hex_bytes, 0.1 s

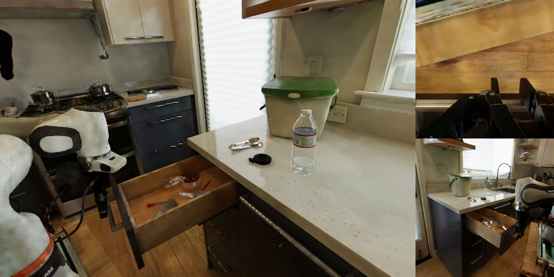R -386 462 518, -13 99 -8, -53 0 85, 32. Camera 380, -3 40 92, 100 8 0

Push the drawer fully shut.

7548037ED8067BD7F9A73
